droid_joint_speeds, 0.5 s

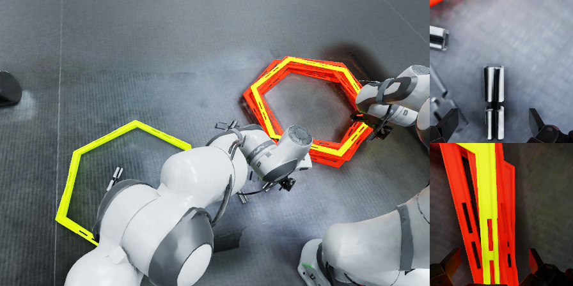R joints -37 19 -9 -129 3 147 20, 369 -707 63, -2 -2 -100, -93 -36 3, 88. L joints -33 46 -32 -97 29 131 -16, 319 -269 22, -4 3 -100, -89 -46 2, 88. Camera 122 43 925, 43 -16 -89, -35 -94 0

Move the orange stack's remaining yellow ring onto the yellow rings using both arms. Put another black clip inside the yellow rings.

[0.01, 0.01, -0.01, 0.01, 0.01, -0.02, -0.01, 0.00, 0.00, 0.01, 0.00, 0.01, 0.00, -0.01, 0.00, 0.01]
